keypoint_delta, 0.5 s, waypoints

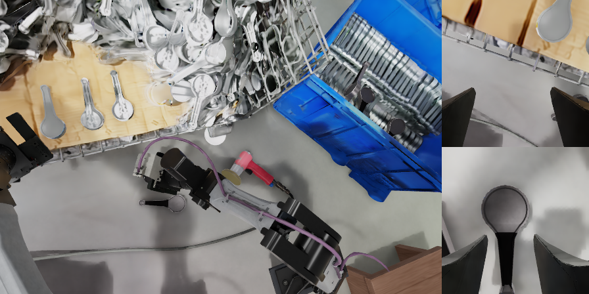R -19 835 64, -64 76 16, 23 -1 97, 52. L -305 623 75, -30 86 41, 81 1 58, 87. Camera 873, 19 97 18, 98 -19 0

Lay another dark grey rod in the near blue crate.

R508512493507505503506507494 L500500500504501502497500497
